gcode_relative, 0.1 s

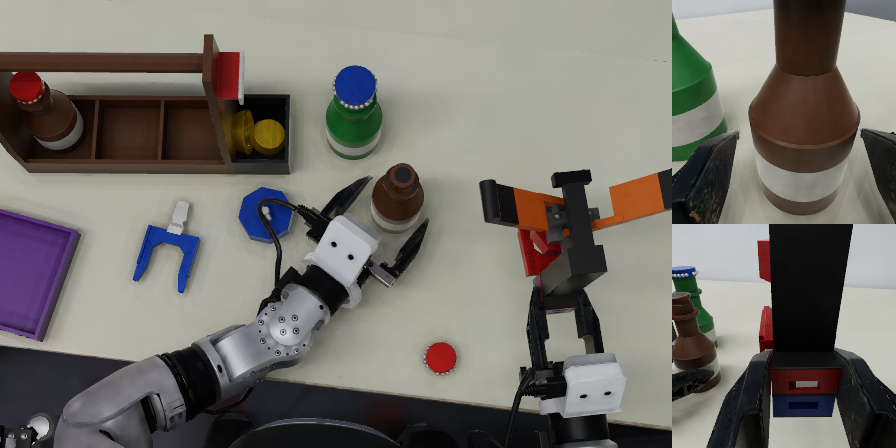R 254 -180 124, 98 21 0, 21 -98 0, 30. L 345 -27 35, 84 -51 -16, -52 -85 0, 68. Camera 80 3 967, 25 3 -97, 11 -99 0

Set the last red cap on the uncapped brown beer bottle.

T1 G91 G1 X0.0 Y0.0 Z0.0 A0.0 B0.0 C0.0 S0.0
T2 G91 G1 X-13.9 Y5.9 Z2.6 A0.0 B0.1 C-0.2 S69.2
